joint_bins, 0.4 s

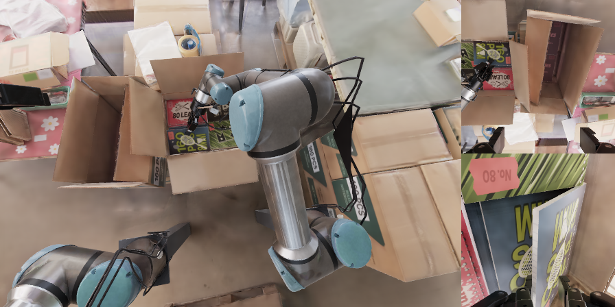R joints 104 -32 81 -109 -51 -78, 511 128 -18, -53 51 -68, -80 -2 60, 34. L joints 72 -125 113 -104 -81 -16, 382 362 521, 47 1 -88, 1 100 1, 87. Camera 155 36 850, 24 -11 -96, -15 -99 7

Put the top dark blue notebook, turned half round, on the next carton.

127 128 130 126 130 126 97 128 128 128 128 128 128 254
